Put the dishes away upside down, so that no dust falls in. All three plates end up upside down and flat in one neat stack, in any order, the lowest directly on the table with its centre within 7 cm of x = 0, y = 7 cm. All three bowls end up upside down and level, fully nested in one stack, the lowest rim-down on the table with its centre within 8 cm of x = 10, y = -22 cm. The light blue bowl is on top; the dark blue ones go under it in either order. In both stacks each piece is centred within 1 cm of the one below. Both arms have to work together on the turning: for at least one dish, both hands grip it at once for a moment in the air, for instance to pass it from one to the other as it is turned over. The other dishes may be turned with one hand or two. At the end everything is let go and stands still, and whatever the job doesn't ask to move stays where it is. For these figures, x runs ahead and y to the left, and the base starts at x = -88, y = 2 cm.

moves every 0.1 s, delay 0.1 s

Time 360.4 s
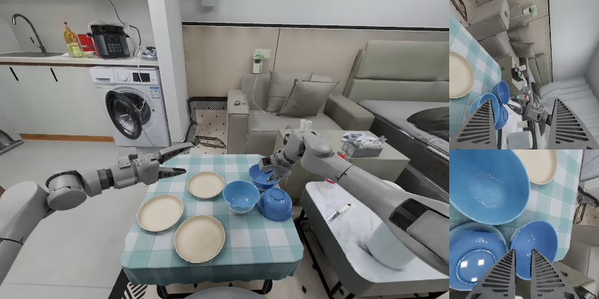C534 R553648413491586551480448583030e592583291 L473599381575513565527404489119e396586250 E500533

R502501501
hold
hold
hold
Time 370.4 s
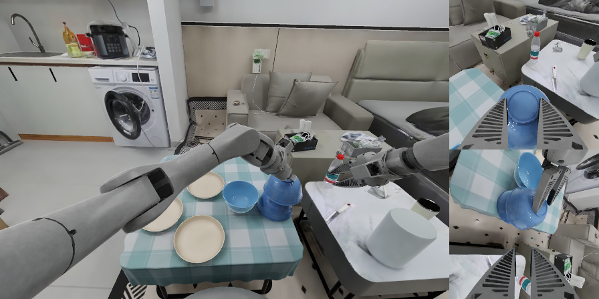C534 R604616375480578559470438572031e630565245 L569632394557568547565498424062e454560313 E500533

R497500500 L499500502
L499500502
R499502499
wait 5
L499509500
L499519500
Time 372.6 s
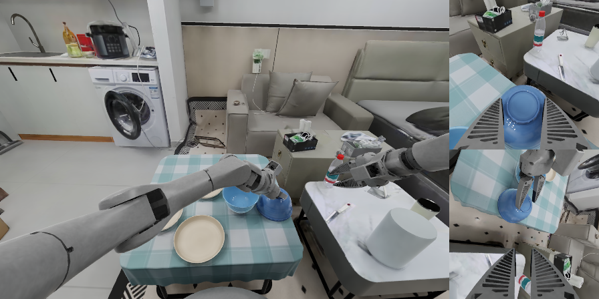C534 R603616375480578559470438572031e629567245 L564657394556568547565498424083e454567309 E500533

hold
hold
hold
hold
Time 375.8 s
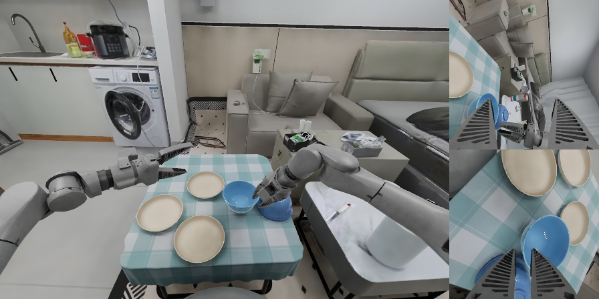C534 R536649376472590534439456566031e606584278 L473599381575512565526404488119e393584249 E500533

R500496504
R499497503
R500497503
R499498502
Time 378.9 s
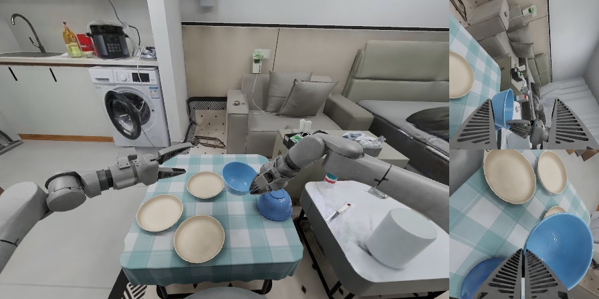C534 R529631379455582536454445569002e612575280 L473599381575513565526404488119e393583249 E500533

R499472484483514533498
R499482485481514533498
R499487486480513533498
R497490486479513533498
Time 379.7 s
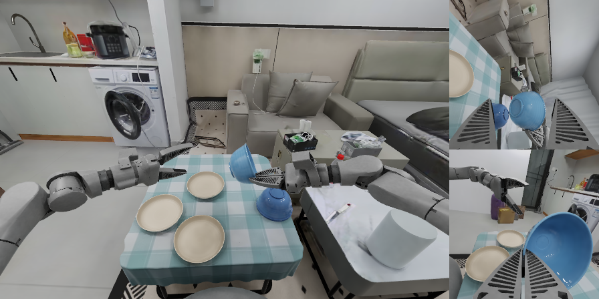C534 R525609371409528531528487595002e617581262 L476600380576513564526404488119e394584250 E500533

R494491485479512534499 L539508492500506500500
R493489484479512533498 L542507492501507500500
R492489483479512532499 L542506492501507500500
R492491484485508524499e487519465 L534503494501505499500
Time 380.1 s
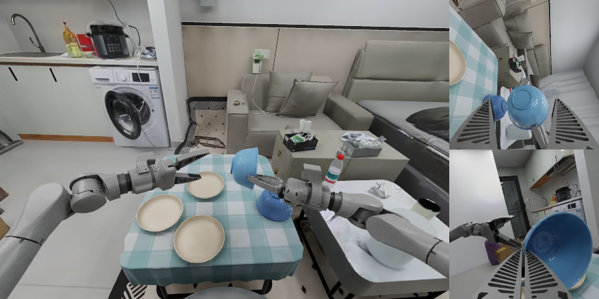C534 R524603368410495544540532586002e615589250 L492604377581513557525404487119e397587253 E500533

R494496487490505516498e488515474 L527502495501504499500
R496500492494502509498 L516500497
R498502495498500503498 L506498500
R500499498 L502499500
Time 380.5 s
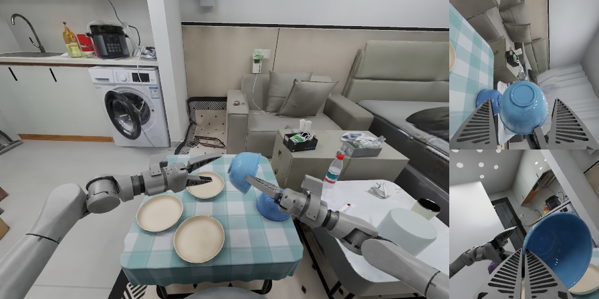C534 R523602365414486549539544581002e612593242 L498605375583512555524404485119e400589255 E500533

R500499498
R500499498
R500498499
R500498499
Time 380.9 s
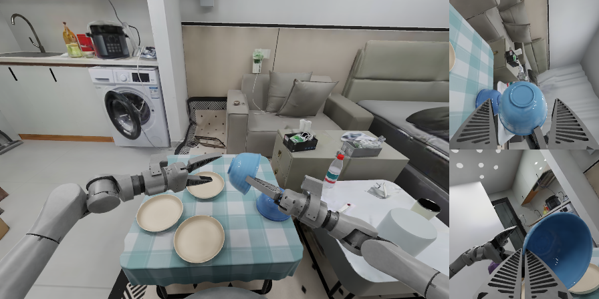C534 R523602365414486549539544581002e611593242 L498605375583512555524404485119e400589256 E500533

hold
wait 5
L507501507500500500491
L514502513500501500491
L520503520500500500479
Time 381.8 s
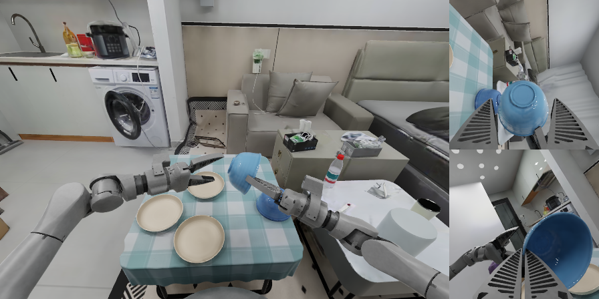C534 R523602365414486549539544581002e611593242 L502606377584513554524404485109e402589259 E500533

L525503524500500500485
L522502517500500499489
L516500509
L508501503
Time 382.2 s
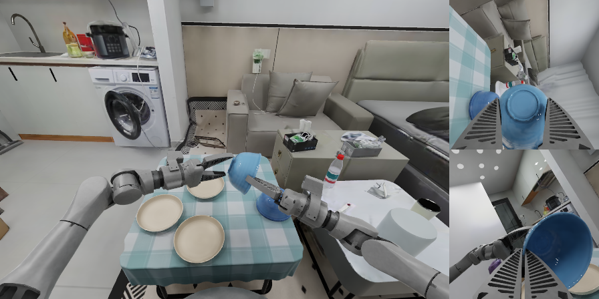C534 R523602365414486549539544581002e611593242 L511607383584512553524404485089e406591265 E500533

L502501502
L499500502500500501460
L499500501499500500460
L500500500499500500460
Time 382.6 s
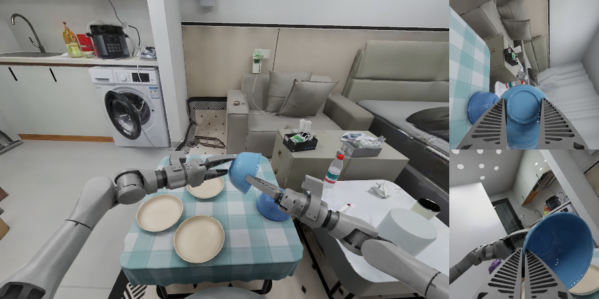C534 R523602365414486549539544581002e611593242 L511608384584513553524404485063e407591266 E500533

L500500499500500500460
L500500500500500500460
L500500500500500500460
hold
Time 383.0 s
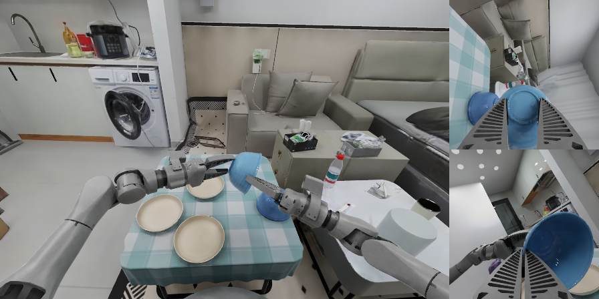C534 R523602365414486549539544581002e611593242 L511608383584513553524404485063e407591266 E500533

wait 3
R500501500500500500530
R500501500500500500531
R500500500500500500521
hold
hold
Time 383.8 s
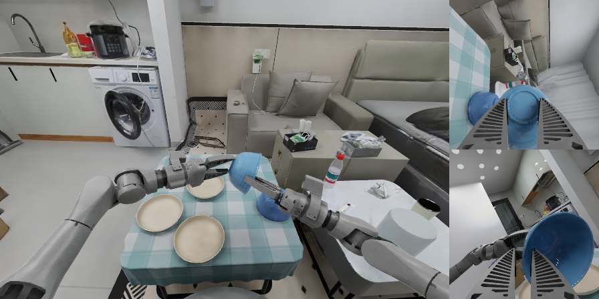C534 R523602365414486549539544581030e612593242 L511608383584513553524404485063e407591266 E500533

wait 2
R508502496
R516503491
R537506485501501498500
R551509478501500496500
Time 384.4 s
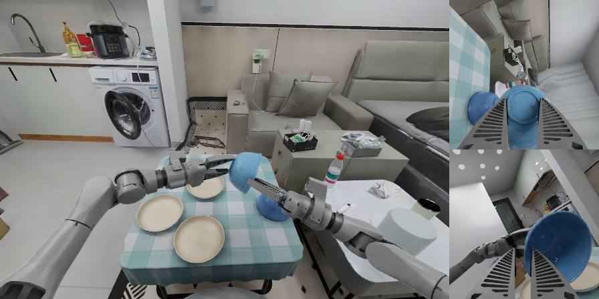C534 R529602361413486548538543582030e615589240 L511608383584513553524404485063e407591266 E500533

R559513487506498483509 L508502501502501504490
R561514499510496472509 L516503502505503508490
R557508511514495466511 L531504507510507517490
R550506515515494464508e518469517 L543505511515509524490
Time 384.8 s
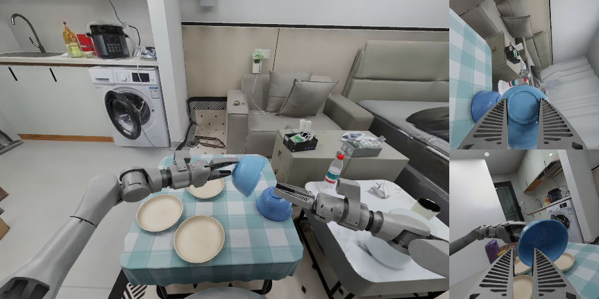C534 R551608358410510543544520588041e624577241 L518613383584521550536409478063e409589272 E500533

R546501518516493464511e513472516 L550501513518511527490
R544505515514494465508 L551499514519512528490
R543503516514494465510 L551498515520512529490
R542500517515494464507e510470506 L552497516520512530490
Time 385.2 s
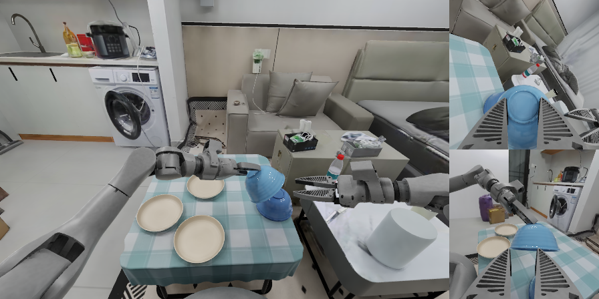C534 R568611363421545540535479591054e630565246 L538620386579544543562439450063e419581290 E500533

R541500515516493464510e506475502 L553498517520512530490
R540510510513494465508 L554496517520512529490
R540514508512494465511 L553499516518511527490
R540514508512494466508e498507494 L551504515517511525490
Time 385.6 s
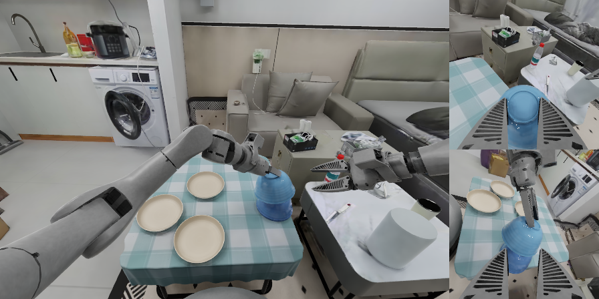C534 R585611371448570548505446584066e632556246 L557626391562564544568483429062e437568307 E500533

R540514509511494468511e497516494 L531506511510506514490
R539505513512495470508 L514505507504502503490
R528497513510496478507 L502506505
R517502506506497486500 L499502503
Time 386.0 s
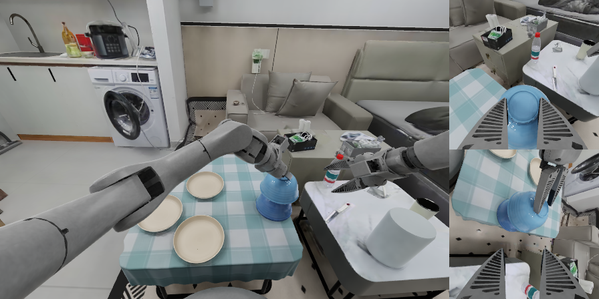C534 R601616375476578557474438574077e632559244 L565630394557568547564498424062e450560313 E500533

R508501503503499494500e496514499 L499499503
Re496513500 L499499503
R498495504 L499499503
R499496503 L499499503
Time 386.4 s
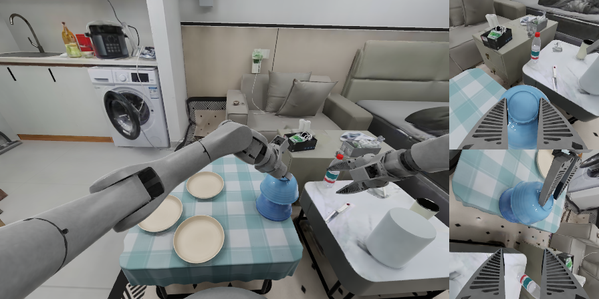C534 R603617375480578559470438572078e631562244 L564630394557568547565498424062e450560313 E500533

R499498501
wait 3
L500509500
L500519500
L499535499
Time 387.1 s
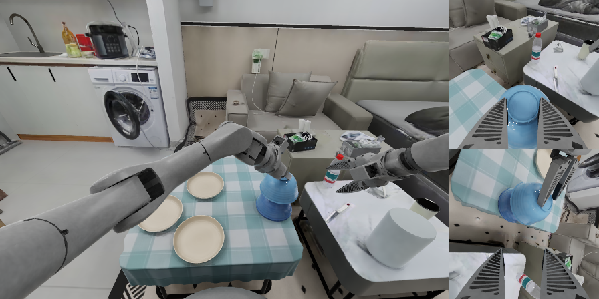C534 R603616375480578559470438572078e631562244 L565633395557567547565499424062e450561312 E500533

L499545499
L498544499
L499537499
L501526498
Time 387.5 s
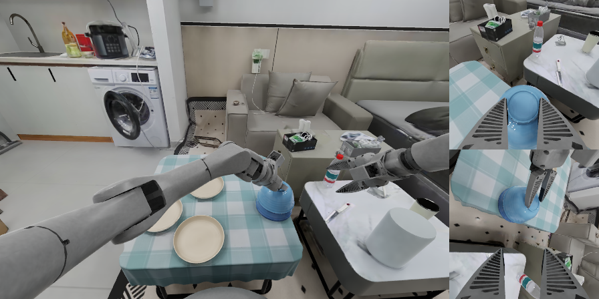C534 R603616375480578559470438572078e631562244 L564649395557567547565499424062e451565311 E500533

L502520498
L502510498
L501504498
L501501499500500500524
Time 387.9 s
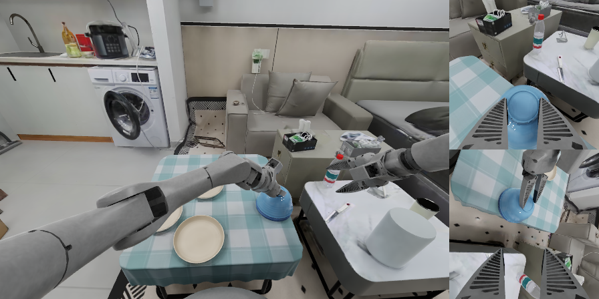C534 R603616375480578559470438572078e631562244 L564654395557568547565499424062e453567310 E500533

L501500499500500500524
L501500499500500500522
L500501499500500500505
hold
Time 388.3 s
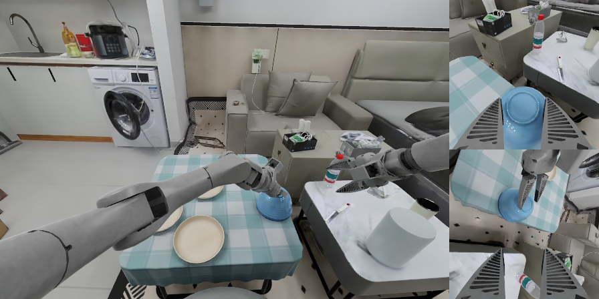C534 R603616375480578559470438572078e631562244 L564654394557567547565499424084e453567310 E500533

hold
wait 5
L497491498
L495482495
L481472485497497498500
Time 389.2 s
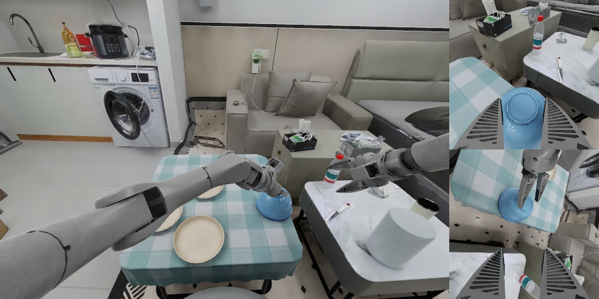C534 R603616375480578559470438572078e631562244 L564651394557567548565499424084e449569308 E500533

L468466477495494497500
L452488469491489495492
L443511463488485492492
L438526458486483491490
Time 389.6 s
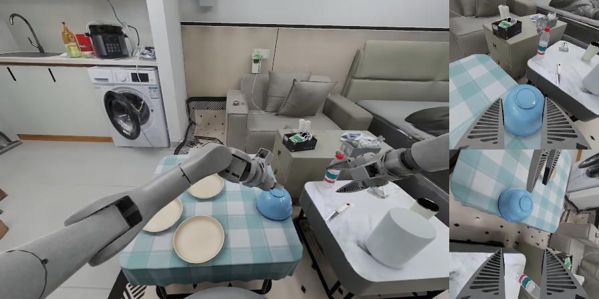C534 R603616375480578559470438572078e631562244 L547640384555566550576485436075e434577300 E500533

L439527457485483491495
L440527456484482490491
L441525457484482490494
L442525457484481490491
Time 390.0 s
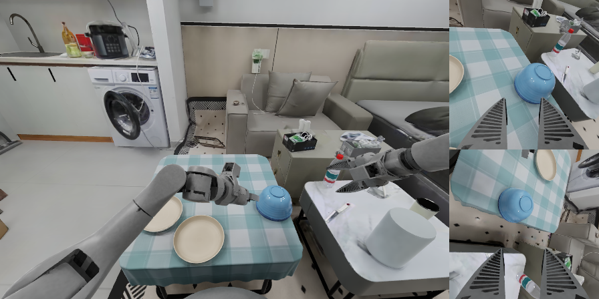C534 R603616375480578559470438572078e631562244 L524647369552568551585462463063e419592277 E500533

L443523459485481489494e477519433
L443522458485481489491e477512433
L444524455484481489494
L443522458484481489491
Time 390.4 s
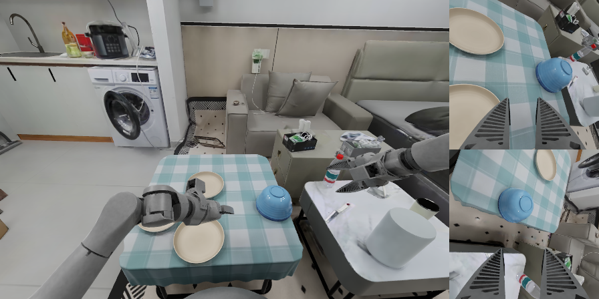C534 R603616375480578559470438572078e631562244 L501652355549570552583444496050e409596252 E500533

L443522458484481489494
L444522458485481490492e472479445
L444521458485481490495e471471449
L443519461486483491491
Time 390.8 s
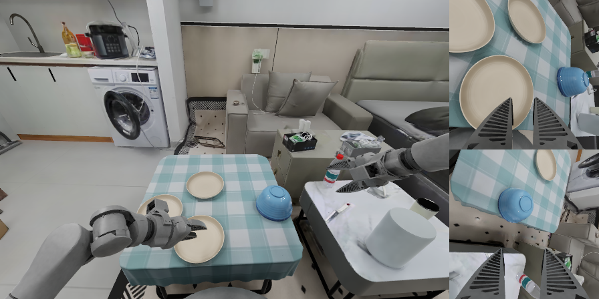C534 R603616375480578559470438572078e631562244 L478657342546573551569435531039e400591230 E500533

L447519461486484491494
L463516470490488493500e484474472
L476512479493492495500e483474484
L486506489497497498500
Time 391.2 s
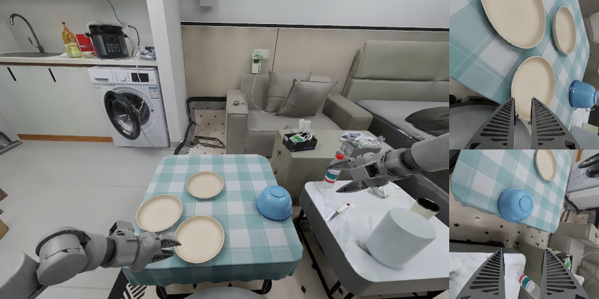C534 R603616375480578559470438572078e631562244 L462662331545575548556434551032e394583217 E500533

L495503496
hold
hold
hold
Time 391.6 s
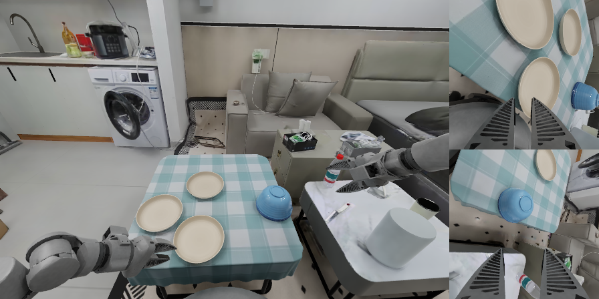C534 R603616375480578559470438572078e631562244 L461663330545575548555434552032e392580218 E500533

L502508504496500503500
L505517507493500507500
L507519516495499506494e492499538
L507520520498499504494e492496538
L502518518499499503493
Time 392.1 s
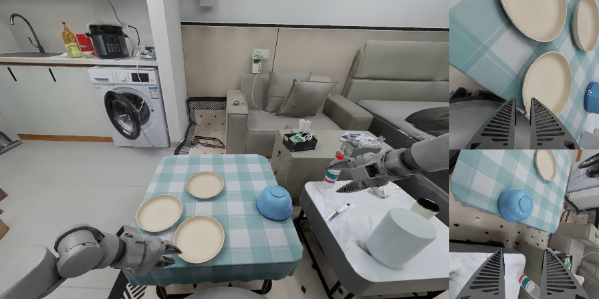C534 R603616375480578559470438572078e631562244 L465673331540582540559443557026e392581227 E500533

L503514516
L503507511501499500477
L501500507501500500479e496495507
L500498503e495493505
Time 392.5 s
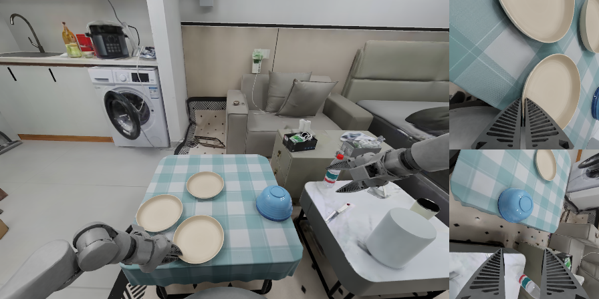C534 R603616375480578559470438572078e631562244 L466676335539583541560444557003e391582233 E500533

L499499501
hold
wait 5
L500491500502500497498
L500481501505500495498
